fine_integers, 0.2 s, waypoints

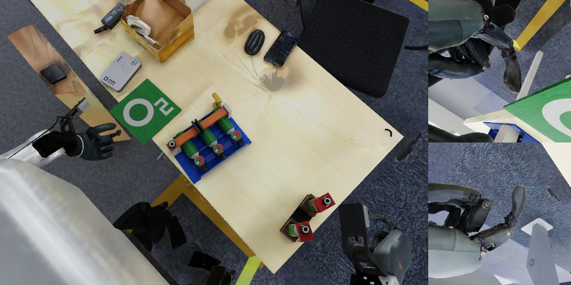R 407 -280 211, 23 40 -89, 96 -25 13, 51, tips 23 92 131, 2 162 142, -23 94 76, -48 99 82, -69 120 74. L 217 397 37, 87 -50 0, -1 -3 100, 41, tips 19 -61 77, 10 -144 140, -18 -102 65, -33 -120 76, -54 -128 64. Camera 180 -41 901, 23 20 -95, 66 -75 0
40745,-27989,21086,-22599,-18052,-6576,5115,2316,9165,13131,223,16163,14215,-2262,9405,7602,-4753,9881,8237,-6899,12046,7425,21685,39735,3669,14283,8007,8383,4085,1949,-6077,7749,989,-14370,14042,-1787,-10151,6541,-3289,-11995,7586,-5414,-12810,6393

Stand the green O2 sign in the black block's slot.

40734,-27951,21072,-22611,-18053,-6565,5666,2319,9210,13124,225,16123,14213,-2262,9405,7602,-4753,9881,8237,-6899,12046,7421,22125,40596,912,14157,8210,8437,3872,1943,-6028,7709,989,-14373,14043,-1787,-10151,6540,-3289,-11995,7584,-5414,-12810,6393
